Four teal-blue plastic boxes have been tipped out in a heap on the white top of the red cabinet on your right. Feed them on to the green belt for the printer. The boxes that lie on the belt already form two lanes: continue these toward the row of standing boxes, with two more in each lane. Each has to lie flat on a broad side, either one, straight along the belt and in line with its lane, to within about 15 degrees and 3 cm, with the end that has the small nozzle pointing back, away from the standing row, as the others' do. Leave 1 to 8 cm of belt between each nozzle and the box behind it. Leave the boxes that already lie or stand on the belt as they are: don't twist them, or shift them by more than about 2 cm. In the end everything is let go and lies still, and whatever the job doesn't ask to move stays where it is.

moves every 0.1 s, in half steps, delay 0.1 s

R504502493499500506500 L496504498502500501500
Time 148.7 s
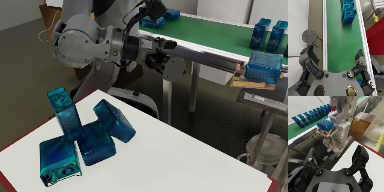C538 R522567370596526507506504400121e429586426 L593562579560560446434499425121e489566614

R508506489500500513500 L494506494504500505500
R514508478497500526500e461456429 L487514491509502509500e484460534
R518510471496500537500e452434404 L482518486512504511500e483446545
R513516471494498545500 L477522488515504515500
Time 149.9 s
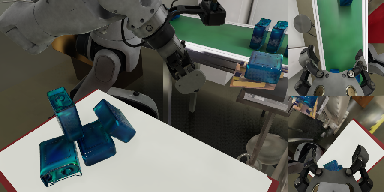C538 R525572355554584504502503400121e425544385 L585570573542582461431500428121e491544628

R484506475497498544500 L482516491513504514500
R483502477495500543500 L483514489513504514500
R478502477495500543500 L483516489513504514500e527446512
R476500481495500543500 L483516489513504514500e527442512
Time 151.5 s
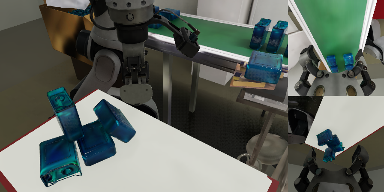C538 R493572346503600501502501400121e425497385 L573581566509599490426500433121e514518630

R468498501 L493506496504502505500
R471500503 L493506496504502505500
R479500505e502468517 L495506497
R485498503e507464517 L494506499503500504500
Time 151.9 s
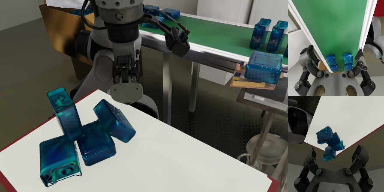C538 R489572347503600501502501400121e425489389 L572582565507599492425500433121e516516629

R481500501 L494506499
R485502503 L494504499504500502500
R486500504 L495504497504500502500
R487498502 L495504497503502504500
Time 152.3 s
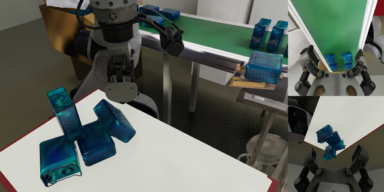C538 R486572347501600501502501400121e425485391 L571582564506600493426500433121e517516628

R490498502e507484508 L496504500
R496500500e508486506 L497504501
R496500500 L499504502
hold
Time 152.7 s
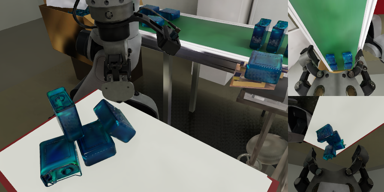C538 R485572347501600500502500400121e425483392 L571583564505600494425499434121e518515628

hold
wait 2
R489496503502506501492
R479492505502512501492
R458488507499524502487
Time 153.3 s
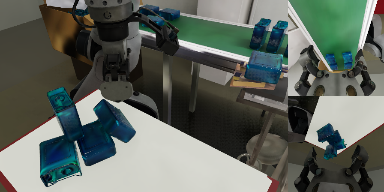C538 R483571348501600502498502400115e424482394 L571583564504600494425499434121e518515628

R442488512497532501491
R434488512498536499487
R437490512500538500491
R440492511500538500487
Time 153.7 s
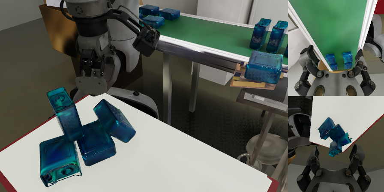C538 R471570351501600501473501404100e419477401 L571583564504600494425499434121e518515628

R440496511499538502491
R439498513497538501489
R441500514498538499493
R441502514500538500500
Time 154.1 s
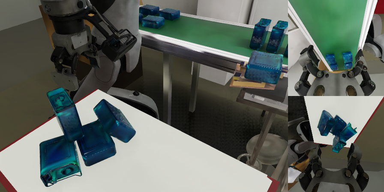C538 R459570353501600500448501414087e415473408 L571583564504600494425499434121e518515628

R442504512500538500500
R446510512500536500500
R451512510500530500500
R461512509500524500500
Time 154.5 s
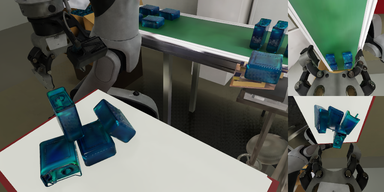C538 R449571356501600500429501430087e413472414 L571583564504600494425499434121e518515628

R479506505500514500500
R487510502500510500500
R489516503500510500500
R489518503500510500500
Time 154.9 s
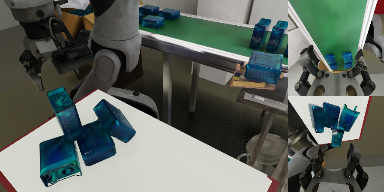C538 R445574357501600500423500436087e412471415 L571583564504600494425499434121e518515628

R492516502501510498500
R492512502501508498500
R492512502500508500500
R495512502500508500500
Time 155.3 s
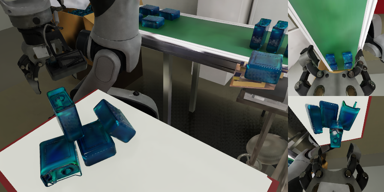C538 R443576357501600500419501441087e411472415 L571583564504600494425499434121e518515628

R494512503500506500500
R496508503
hold
hold
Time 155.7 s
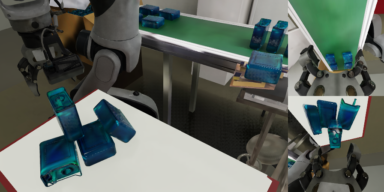C538 R442578358501600500418501443087e411472414 L571583564504600494425499434121e518515628

hold
R501520498
R504540497
R504558502
R501566503
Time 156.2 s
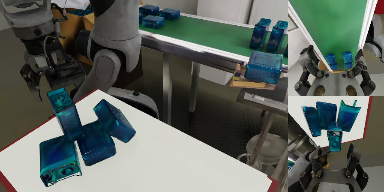C538 R443584356501600499417501444087e411474412 L571583564504600494425499434121e518515628

R500560504
R500548504
R499532502
R497520501
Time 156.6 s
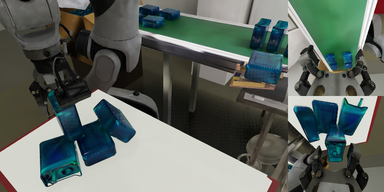C538 R443594357501600500417501444087e412478407 L571583564504600494425499434121e518515628

R498508499500500500460
R498502499500500500460
R498500499500500500460
R498500499500500500460
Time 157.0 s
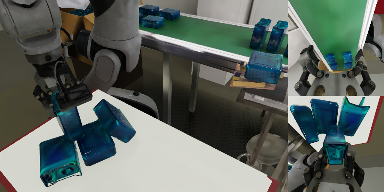C538 R443595357501600500417501444053e412479406 L571583564504600494425499434121e518515628

R498500499500500500460
R498500499500500500460
R498500499500500500460
R498488499
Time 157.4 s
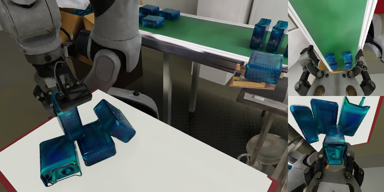C538 R443595357502600500417501444053e412478406 L571583564504600494425499434121e518515628

R498476499
R502458496
R505446498
R504438497
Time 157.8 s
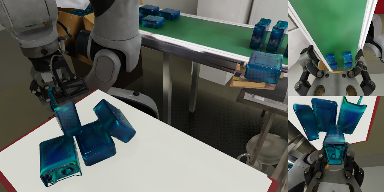C538 R443588357501600501417501444053e411476409 L571583564504600494425499434121e518515628

R504434497
R504458497
R503484495
hold
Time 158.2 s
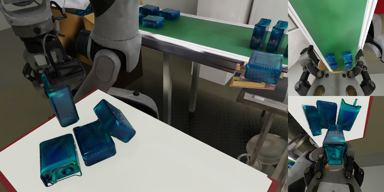C538 R443580357501600500417501444053e411473414 L571583564504600494425499434121e518515628

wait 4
R510490507 L497492494497502501500
R515482515 L493486487496504500500
R526476532502496501490 L491482470488506498500
R537476545504494500490 L487482457482508500500
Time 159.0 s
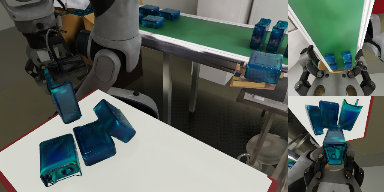C538 R446577360501600501418502443053e411471415 L569581561504599490423496436121e517515628

R545478551504492500490 L484484453480508499500
R544480553504492502490 L485486451480510499500
R545482556505492503490 L482490449478510499500
R545484556505492503490 L483492450478510499500
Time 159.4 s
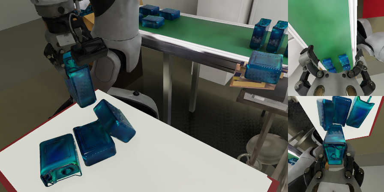C538 R455573371501600504421504439053e412469418 L566579551503597475419487443121e516516629

R546488554506492501490 L481494451478510499500
R546488554506492501490 L480496453478512499500
R545490556504492502490 L478498452477512501500
R545490556504492502490 L478498452477510501500
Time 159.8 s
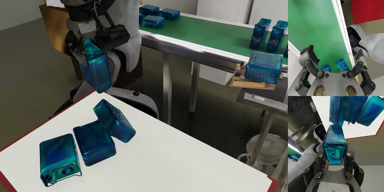C538 R465571381500600508423505436053e414468419 L563578540501591459415479452121e515517629

R545490556506492501490 L478500452477512501500
R545490556506490501490 L478500452477512501500
R547492557505490503490 L477500454476512503500
R547494557505490503490 L475500453476512503500
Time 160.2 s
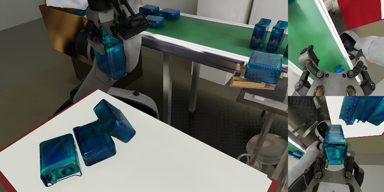C538 R474568392499599512427508432053e416467418 L558577530496582443411471465121e515517629

R544496558506490501490 L478502452477512501500
R544496558508490502490e515510467 L480502453477512501500
R546496559508490502490e520510463 L477502454477514501500
R548496558506490501490 L479504455477512501500
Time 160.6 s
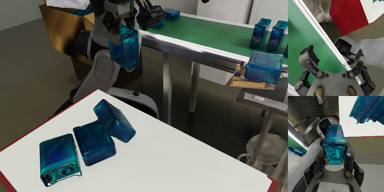C538 R483567403498599516431510429053e420468413 L554576520490571430408466479121e517516628

R546496559506490501490 L479504455476512503500
R544498558506490501490 L479504455476514503500
R544498558506490501490 L479506455477512501500
R544498558505490503490 L477506454477512501500
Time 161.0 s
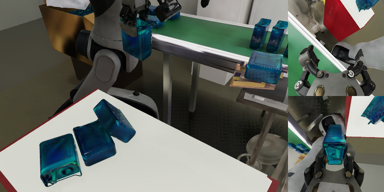C538 R493566415497598520435513425053e427469406 L551576509483556419407463494121e524514625

R547500557505490503490 L474506455477514501500
R547500557506490501490e558508463 L476506455477514501500
R544500558508490502490e561506471 L477506454478512502500
R544502558508492502490 L477508454478512502500
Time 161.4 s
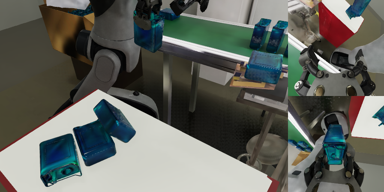C538 R502565426495597524439516422053e437469400 L546576500475541412407463509121e533513619

R543504555505492503490 L477506454477512501500
R543504555505492503490 L477506454479512500500e560494444
R543504555504492502490 L477504454479512500500e561492437
R543506555504492502490e577482521 L476506455480514499500
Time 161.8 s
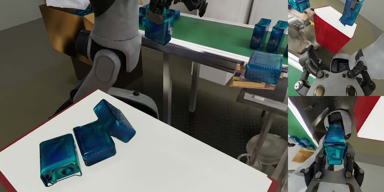C538 R512565437493596528443519420053e451468399 L542576490468525409409466523121e544514609

R542508557505492503490e579482526 L479508455479512500500
R541512554503492504490 L477508454479512500500
R523510533501494503490 L486504472488506501500e534494445
R521510529502494501490 L487504473491506500500e532486445
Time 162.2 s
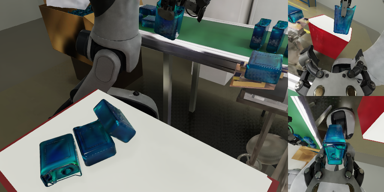C538 R519566447491595530446520418053e464466403 L538577482461513409411469533121e552516599

R523510533 L487504473489506499500
R524510536502496501490 L486504472489506499500
R512508520 L491504484496504500500e517492459
R510508515 L494500486496504500500e518482453
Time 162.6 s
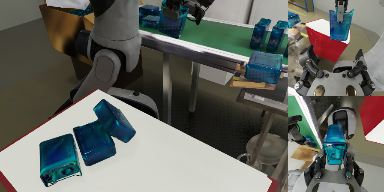C538 R523568453490595531448522417053e470466405 L535577477458507409412471538121e557516590

R511510517502498501490 L494502486494504499500
R511510517 L493504487494502499500
R509510514 L492504489e511490463
R505508512 L494500490496502498500e511480458
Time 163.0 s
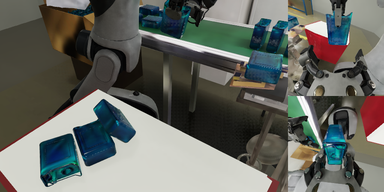C538 R526569456490594532449522417053e474467406 L534577474457503410413473540121e559515583

R503506511502498501490 L495502493
R504506509 L499502493498502499500
R504506509e514498512 L499500493
R504506509 L498500492497502501500e508488464
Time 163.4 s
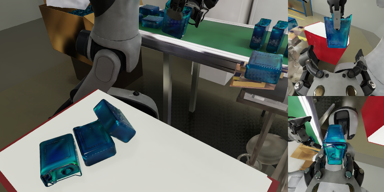C538 R527570458489594533449523417053e476467407 L533578473456503410413474542121e561513578

R504504505 L497500494e507482461
R502504501 L498504499
hold
hold
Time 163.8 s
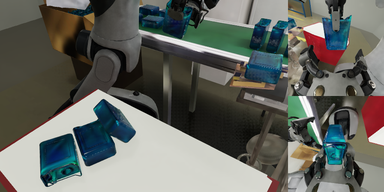C538 R527570458489594532449523417053e478467408 L533578472455501411414474543121e562512573

hold
L493500483
L484500466500502500500
L473500454
L471500448e506500438
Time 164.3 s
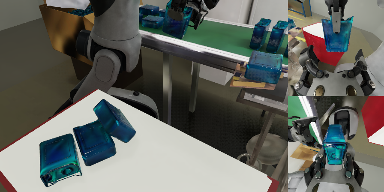C538 R527571458489594532449523417053e478467408 L530578467455502411414474543121e562512569

L473500454e504496438
L477502463
L485502476
L489500483
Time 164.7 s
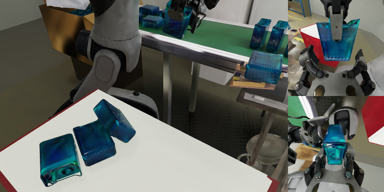C538 R527571458489594532449523417053e478467408 L526578459454502411414474544121e563512560

L495500493500500500460e498492474
L497500496500500500460e498490478
L499502502500502500460
L500500500500502500460
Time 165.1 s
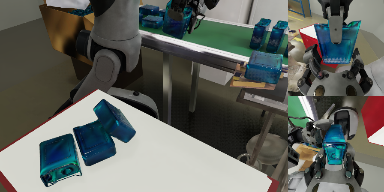C538 R527571458489594532449523417053e478467408 L526578458454501411414474544103e562511557

L500500500500500500460
L500502500500500500460
R499498502500498500532 L500500500
R500498500500498500532
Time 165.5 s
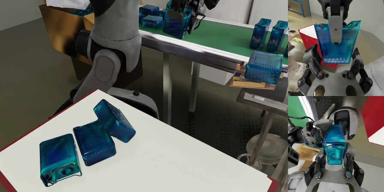C538 R527571458489594532449523417055e478467408 L526578458454501411414474544103e562511557

R502500501500500500528
R504500497500500500509
hold
hold
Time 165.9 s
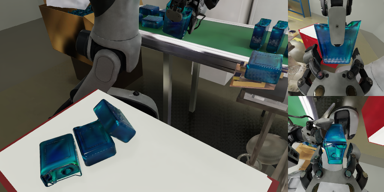C538 R527570458489594533450523417083e478467408 L526578458454501411414474544103e562511557

hold
hold
R503472490
R506444480
R513446480
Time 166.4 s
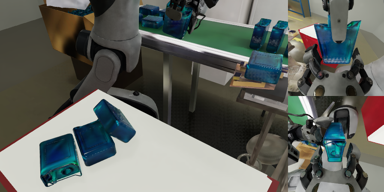C538 R527566457487594533450522416083e475466408 L526578458454501411414474544103e562510557

R502456467497504496500 L502500508499502497490e496480482
R484458453496506498500 L507498517501506494490e496472482
R483456450496508498500 L510500519502506492490
R476474451496508498500 L517496536500512487490
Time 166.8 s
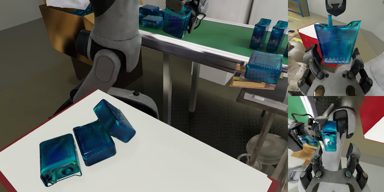C538 R526558450489594531448521417083e468464407 L526578460452502413415475546103e562508555

R467488446494510499500 L522498557501520480490
R460498444496510500500e442496494 L530500566501522473490
R461500445496508498500 L528502567501524473490
R460504444494510499506 L525504568501524473490
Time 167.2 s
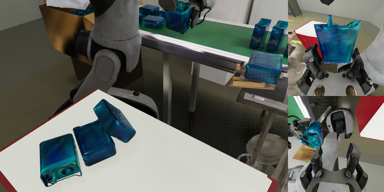C538 R519556438491596528443518420083e456463405 L529579474438512423422488561103e561501559

R460506447496510500506 L523504567502524471490
R458508448496510500507 L520506568502526471490
R459510449496510498505 L520506565501526473490
R458512451495510497506 L521506563501526473490e493478526
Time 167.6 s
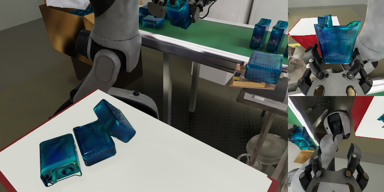C538 R511558427493597524438515423091e445465404 L532580488427526436434502575103e559495562

R458512451494510499500 L518506564502526471490e491478529
R458514451496510500505 L518504560500526470490
R459516449496512500500 L516506559499528472490
R460518451496512500506 L515508560501528473490
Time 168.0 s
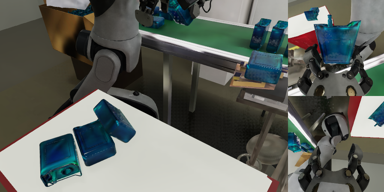C538 R502561416495598520433512427097e436466404 L535583501423541452453513587103e557490566

R460518451494510499500 L515508560501526473490
R460518451494510499506 L514508559501526473490e484472521
R458520451494512499500 L511510560502528471490e485474524
R458522451494512499505 L513508557499528472490
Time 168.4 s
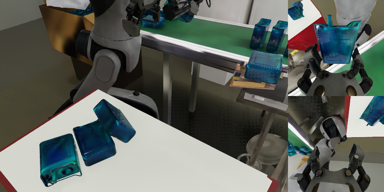C538 R494565406497599516428509431103e429467406 L537586514424558469475519595103e554484568

R460524451494510499500 L511506556499528472490
R460524451494510499505 L511512560501526473490
R459526453496512500500 L511512560501526473490
R459528453496512500500e476510503 L510514562501526473490
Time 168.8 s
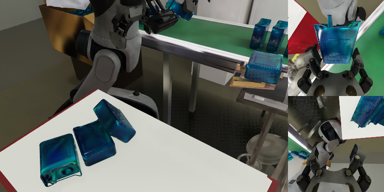C538 R487570397498599512424507436108e424468408 L539589526432572483499521598103e551478571

R460530451494510499500e479512500 L510512562502528471490
R465532456495510497500 L510514562503526474490
R464534458496512500500 L510514562501526473490
R464536458496510500500 L509518564501528473490
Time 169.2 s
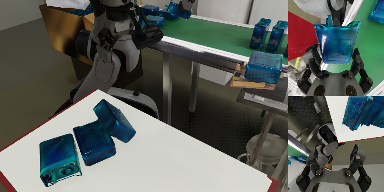C538 R479577387500600507419504441108e421470408 L542592539446584497522518596103e546473573

R464538458496510500500 L509520564501528473490
R464542461496510500500 L508524566503526474490
R468546462496510500500 L506524565503524474490
R481530481 L503512538500514487490e488492518
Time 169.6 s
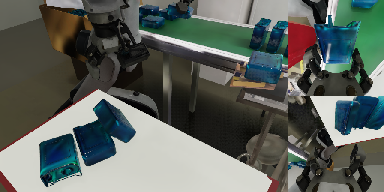C538 R472585378501600503416502446108e420471406 L544598552464593507544510589102e542469575

R484530487500504500500 L499514531499512488490e493498517
R486534484498504499500 L506522535500514484490
R483536484497506501500 L501522537502514488490
R490522493 L499512522501508494490
